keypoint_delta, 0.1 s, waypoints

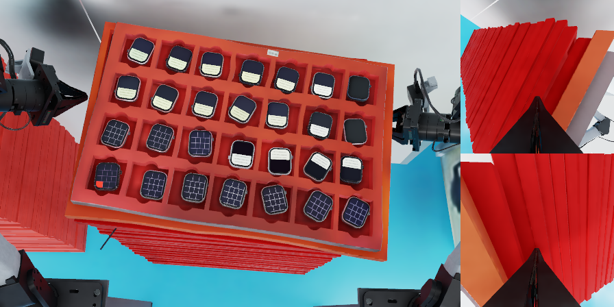R 297 968 371, -89 38 23, 34 92 -21, 0. L -295 892 398, 67 68 29, 54 -72 43, 0. Camera 850, 0 95 30, 100 0 0

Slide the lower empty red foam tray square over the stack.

R523506488505506512506506510 L489507490516472508518476514
